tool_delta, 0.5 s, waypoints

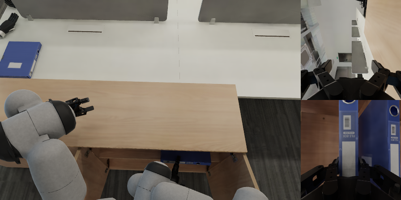R 175 1372 278, 33 21 92, 0 97 -22, 34. L -300 933 462, 95 0 32, 0 100 0, 85. Camera 1504, 0 89 46, 100 0 0

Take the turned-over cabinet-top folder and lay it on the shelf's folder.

R501530507495502502523 L500500500500500500501
